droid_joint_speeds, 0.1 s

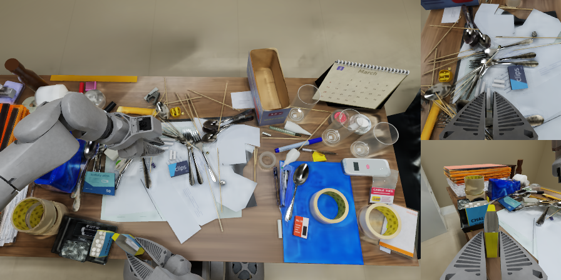R joints -95 -36 -36 -128 14 -33 15, 381 125 48, 44 77 -47, 86 -50 0, 30. L joints 6 24 97 -51 -31 26 -55, 659 89 42, 13 -32 -94, -98 -16 -8, 14. Camera 404 -78 812, 34 2 -94, 3 -100 -1

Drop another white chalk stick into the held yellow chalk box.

[0.00, 0.00, 0.00, 0.00, 0.00, 0.00, 0.00, 0.76, 0.03, -0.06, 0.00, 0.11, 0.01, -0.05, 0.00, 0.88]
